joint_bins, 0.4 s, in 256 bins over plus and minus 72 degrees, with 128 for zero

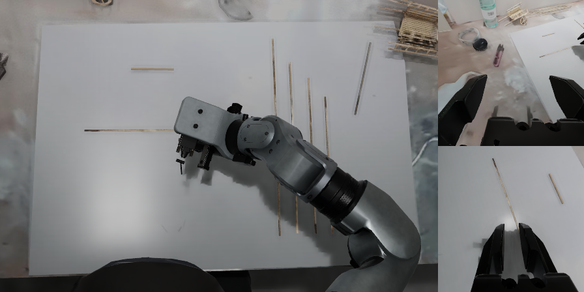R joints -57 -50 49 -11 39 46 33, 274 -35 56, 16 60 -78, 96 -29 -2, 17. L joints 14 38 75 -51 -14 77 -84, 156 281 181, 77 -30 -57, -34 -94 3, 82. Camera 143 13 848, 14 -12 -98, 2 -99 12

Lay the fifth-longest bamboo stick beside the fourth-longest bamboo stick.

109 151 141 162 114 106 152 63 128 128 128 128 128 128 128 255
